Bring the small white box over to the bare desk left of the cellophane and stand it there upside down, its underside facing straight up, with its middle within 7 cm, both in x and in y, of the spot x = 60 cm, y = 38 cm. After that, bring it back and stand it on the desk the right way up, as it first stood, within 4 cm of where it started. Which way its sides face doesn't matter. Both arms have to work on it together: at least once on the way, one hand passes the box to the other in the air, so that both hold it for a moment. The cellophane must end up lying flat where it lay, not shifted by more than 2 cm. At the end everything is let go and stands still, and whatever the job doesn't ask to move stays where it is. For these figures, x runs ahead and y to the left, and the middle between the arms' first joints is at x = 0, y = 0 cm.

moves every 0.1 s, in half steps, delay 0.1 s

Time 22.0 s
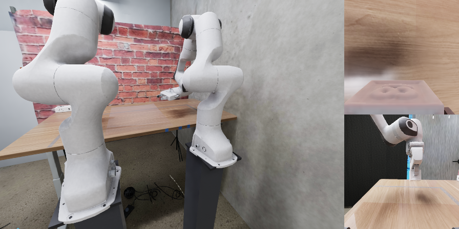C521 R476559498409517461460500592076e538456446 L364573469530594514587467537050e418456395

L400534490481498538500
L401542489481498538500
L412558492483500537500
L422568494482500534500
L444556498487500525500
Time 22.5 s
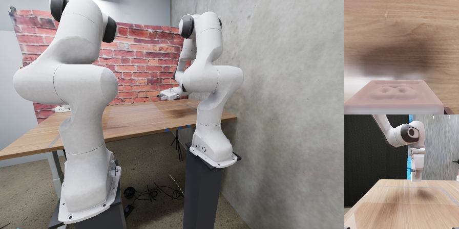C521 R476559498409517461460500592076e538456446 L348579466510599505591489539050e418461400

L457556501491498518500
L466552502495498514500
L470544503496498509500
L476542505498498506500
L481538506
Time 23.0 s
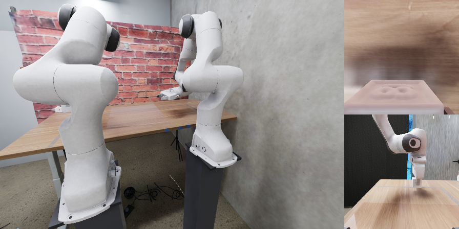C521 R476559497409517461460500592076e538455445 L343588465502600500592499539050e418468406

L482536507
L485528506
L487526508
L487524508
L488522509
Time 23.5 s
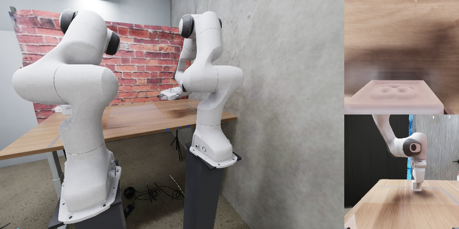C521 R476559497409517461460500592076e538455445 L342593464501600498592500539050e417471408

L490524507
L488526506
L488522506
L488518506
L488512506
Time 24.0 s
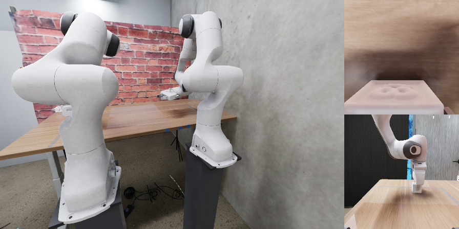C521 R476559497410517461460500592076e538455445 L342595464501600498592500539050e416473409

L490508507
L491508506
L493508502
L497508500
L498508499
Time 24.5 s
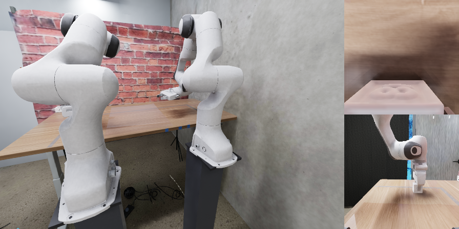C521 R476559497410517461460500592076e538455445 L340596466500600500591500541050e415474409

L500508497
L498504499499502502528
L498500499499502502528
L500498500500502500519
L500494503
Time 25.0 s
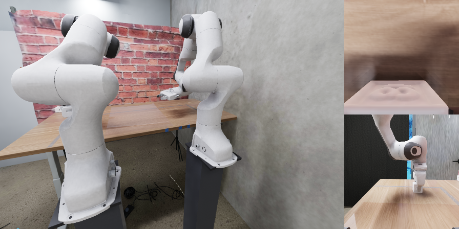C521 R476559497410517461460500592076e538455445 L340597465500600500592500540079e415474410

L500476503
L502462501
L502438497
L504414491
L509400482
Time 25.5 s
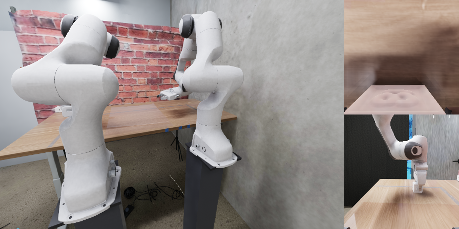C521 R476559497410517461460500592076e538455445 L339595467499600501592500540076e415474409

L516392472
L525406466495498496500
L529420461494496495500
L530444463494496495500
L528462466492496497500
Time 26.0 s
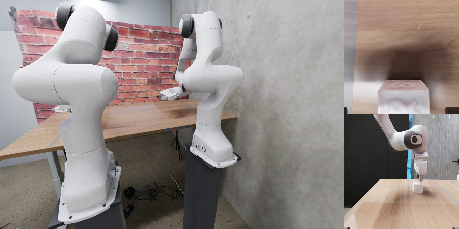C521 R476559497410517461460500592076e538455445 L338582467498600503592500538076e417467405

L525474469492496497500
L523480470492496497500
L520480473492496497500
L519478474492496497500
L517478478495496496500
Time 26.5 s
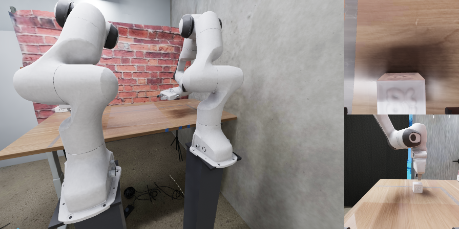C521 R476559497410517461460500592076e538455445 L339581465499600501592501538076e418465403

L514482485
L509488492
L504496495
hold
L496506502
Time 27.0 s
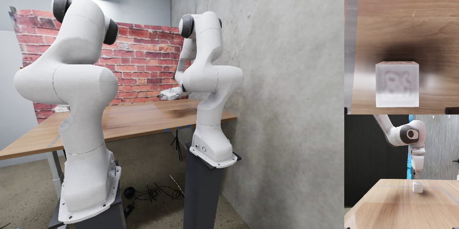C521 R476559497410517461460500592076e538455445 L342577463501600500592500540076e419462401

L496506505
L496506505
L496506505
L496506505
L496506505
L496506505
L496504505
L495504506
L495502506
L495502506
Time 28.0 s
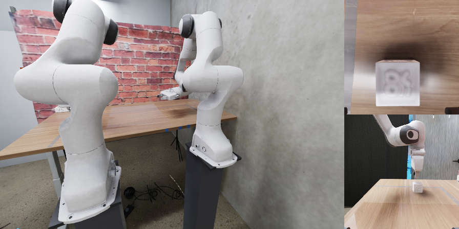C521 R476559497410517461460500592076e538455445 L342578462500600499592500540076e419462401

L496500505
hold
hold
hold
hold
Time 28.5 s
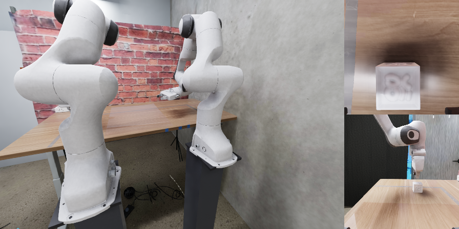C521 R476559497410517461460500592076e538455445 L341578463500600499592500540076e419463402

hold
L496512505
L494524511
L494546515
L493560520
L492556517
L494554515
L493546512
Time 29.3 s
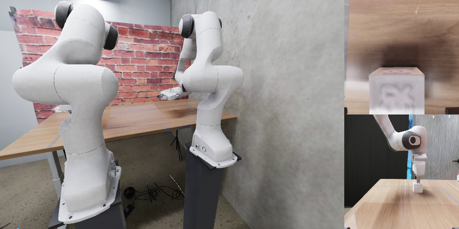C521 R476559497410517461460500592076e538455445 L341585464501600499592500540076e416467405

L494538511
L496532509
L494526508
L495522506
L497520508
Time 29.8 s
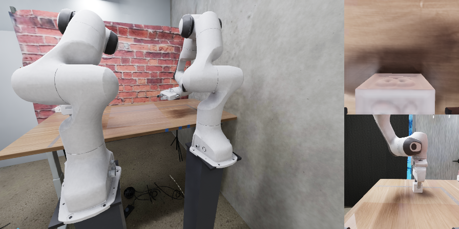C521 R476559497410517461460500592076e538455445 L340592465500600498591500541076e415471408

L497520508
L497520508
L497514508
L496508505
L496504505504504501495
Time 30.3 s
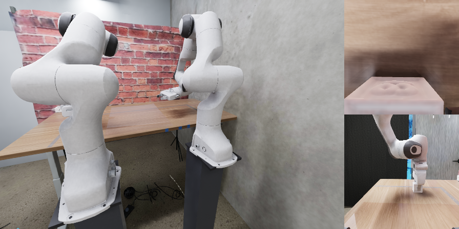C521 R476559497410517461460500592076e538455445 L340596465500600498591500542076e414473409

L496500505504504501495
L498500506504504501491
L498500506504504501491
L499500504504504501491
L498500503502502501491
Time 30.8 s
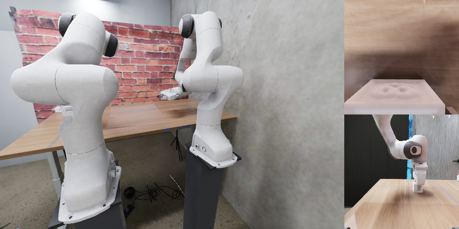C521 R476559497410517461460500592076e538455445 L340596466500600499591500541056e414473409

L499500502502500501491
L500500500500500500491
L500500500500500500491
L500500500500500500495
L500500500500500500495
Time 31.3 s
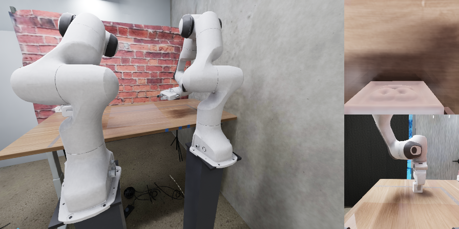C521 R476559497410517461460500592076e538455445 L340596466500600500592500540050e414474409

L500500500500500500495
L500500500500500500506
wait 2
L504486501
L507472500
L522448504501500498500
L536424505501500496500
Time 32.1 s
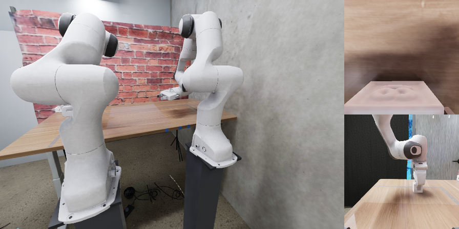C521 R476559497409517461460500592076e538455445 L340595466500600500592500540050e414473408

L562412507505500486500
L582406501506498475500
L595412493507498468500
L602418491510496463500
L606424492511496461500
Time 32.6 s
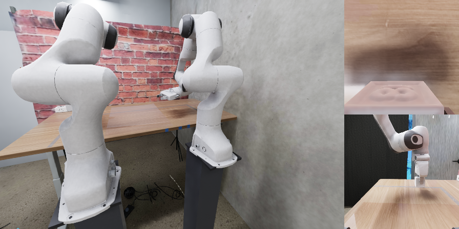C521 R476559497409517461460500592076e538455445 L348584471509599505592490538050e416466403

L606428494513496460500
L606430494513498460500
L605432493515500459500
L605434493515502459500
L605438493515502459500
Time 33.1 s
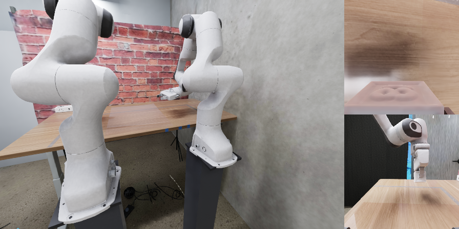C521 R476559497409517461460500592076e538455445 L365574475529594514587467538050e416457396

L608442493515502459500
L609446494514502461500
L609450494514502461500
L611452495514502461500
L612456494514502461500
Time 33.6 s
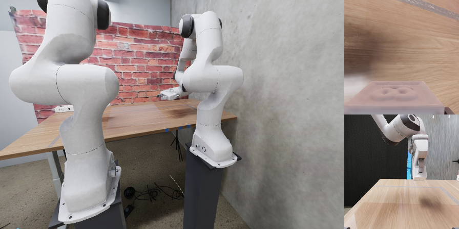C521 R476559497409517461460500592076e538455445 L382566478550584523577445533050e416453391

L612460494514502461500
L612466494514502461500
L609470494514502461500
L609474494514504461500
L609476494514504461500
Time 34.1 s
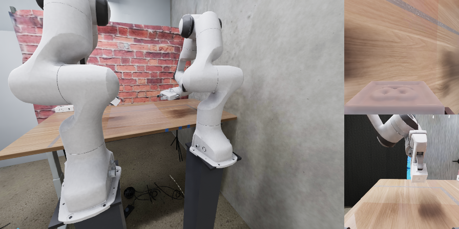C521 R476559497409517461460500592076e538455445 L400563482567568531562427527050e417451389

L608478496514504461500
L608480496514502461500
L607484497513502462500
L606488499513504462500
L604490500513504462500
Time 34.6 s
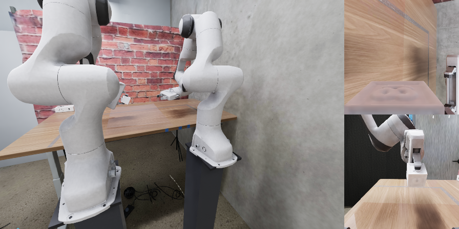C521 R476559497409517461460500592076e538455445 L419560485579548537544412519050e417452390

L603492502514504461500
L602492504514504461500
L602492504514504461500
L602492504516504462500
L599492504515504464500
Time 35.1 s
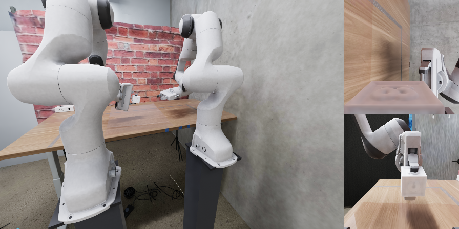C521 R476559497409517461460500592076e538455445 L437560488588526540524403510050e418455394

L572492501510504473500
L563490499509504474500
L554488501510504477500
L550486503510504477500
L549488501507506480500
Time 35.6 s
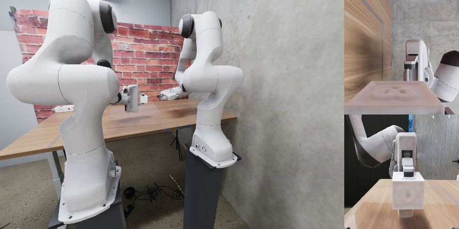C521 R476559497409517461460500592076e538455445 L450560489590510542509400504050e418458398

L545490503506506485500
L539490501504506488500
L533490502503504490500
L528490499503504490500
L527490497503504492500
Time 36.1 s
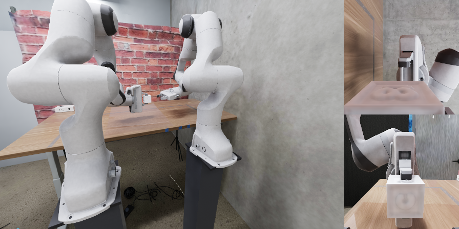C521 R476559497409517461460500592076e538455445 L456560491591504542503400501050e419460400

L530492497502506494500
L531492498502506494500
L528492499501506496500
L524492498501506496500
L518494496501506496500
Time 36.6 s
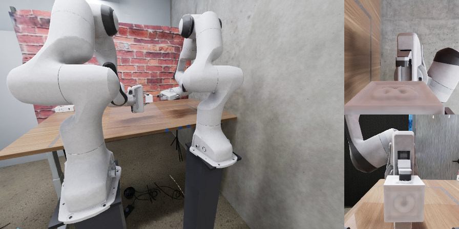C521 R476559497409517461460500592076e538455445 L459559491591502542502400501050e419461400

L516494495
L516494495
L516494495
L514494495
L510496497
L504498498
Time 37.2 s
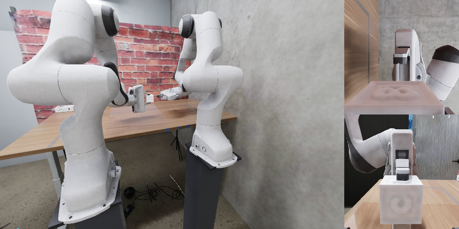C521 R476559497409517461460500592076e538455445 L461559491591500541500400500050e420461400

hold
hold
hold
L497500498
L497500498
L497500498
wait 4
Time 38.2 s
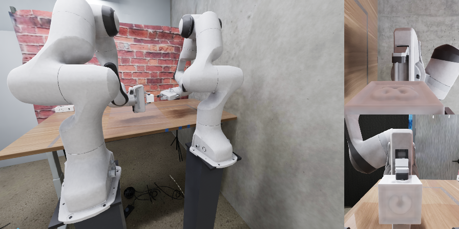C521 R476559497409517461460500592076e538455445 L461559491592500540500400500050e420461401

hold
R489498494
R477494490
R457492481
R445492474
R450492473
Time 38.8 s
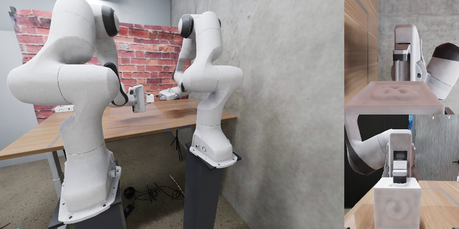C521 R473558497409516461460500592076e537455445 L461559491592500540500400500050e420461401

R454496471
R464496471500500497500
R472496474
R475496477
R480496480
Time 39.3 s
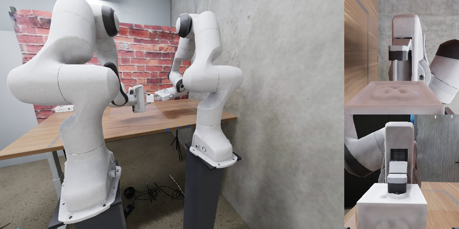C521 R464559493410516460459500591076e534455445 L461559491592500540500400500050e420461401

R483496480
R484496481
R484496481
R484496481
R488496483
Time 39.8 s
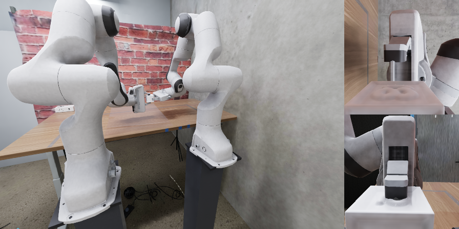C521 R461559492410516460459500591076e533455444 L461559491592500540500400500050e420461401

R494496485
R497494488500502497495
R501494488500502497495
R501494488501502498491
R500492490501502498491
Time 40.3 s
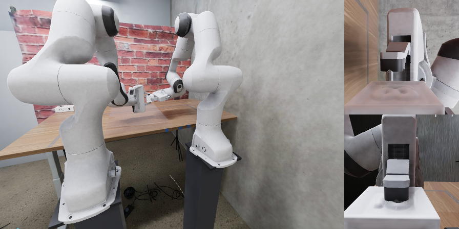C521 R459560491410517460459500591066e532455444 L461559491592500540500400500050e420461401

R503490492501502498491
R504490498501502498491
R506492502500500500495 L504500498
R504496501500500500491
R503498502499500502491
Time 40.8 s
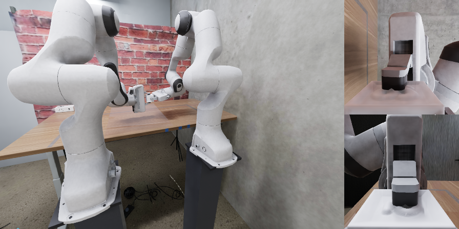C521 R459559490410518461460500592050e532454442 L461558491592500539500400500050e420461401

R500498503499500502495
R500498503499500502495
R500498503499500502495
R500500503500500500506
hold
hold
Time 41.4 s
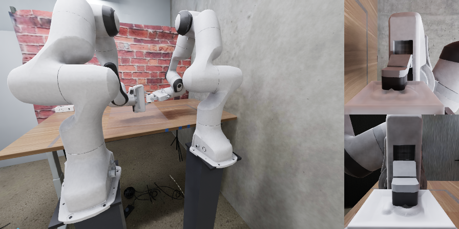C521 R459559490410518461460500592050e533454442 L461558491592500539500400500050e420461401

L498502499499498502528
L498502499499498502528
L497502500500498500519
L499498502
R494500498 L501496506
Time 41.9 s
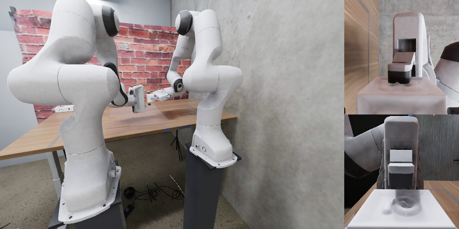C521 R460559490409518462461500592050e533454442 L461559490592500540500400501078e420461400

R494500498 L502496504
R496500499 L504496505
L502496504
R511502506 L493496500
R523502510 L481498496
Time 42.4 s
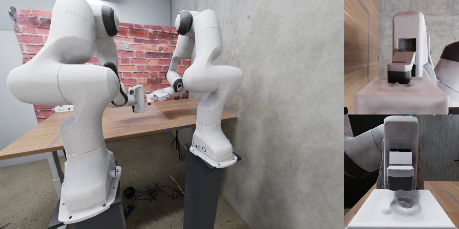C521 R460558490410518461461500592050e533454442 L461559490592500540500400501076e420461400

R548502519502498494500 L464498485
R573504527504498488500 L449500475
R591504528508496479500 L443500463
R601504528511496471500 L442498454
R603506522515498466500 L449496452
